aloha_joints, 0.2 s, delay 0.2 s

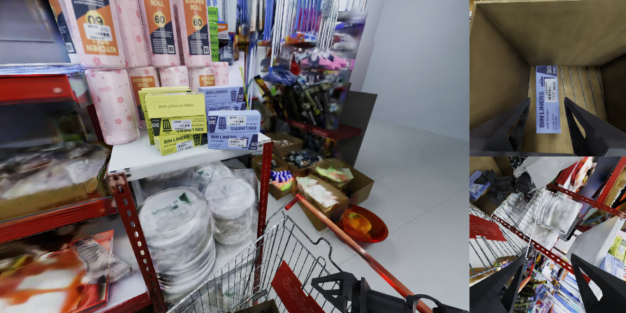R joints -59 -88 90 140 48 -2 8, 396 -143 -247, 56 72 -42, -8 55 83, 78. L joints 36 30 -86 -75 29 21 14, 480 -20 -705, 21 -52 -83, -96 -29 -6, 60. Torso joints -363. Base. Camera 148 61 223, 89 0 -45, -1 -100 0
[0.635, 0.529, -1.499, -1.303, 0.509, 0.370, 0.243, 0.67, -1.027, -1.528, 1.572, 2.442, 0.844, -0.029, 0.133, 0.86, -0.363, 0.000, 0.000, 0.000]

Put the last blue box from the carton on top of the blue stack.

[0.615, 0.520, -1.496, -1.276, 0.510, 0.336, 0.223, 0.75, -1.027, -1.528, 1.572, 2.442, 0.844, -0.029, 0.133, 0.87, -0.363, 0.000, 0.000, 0.000]
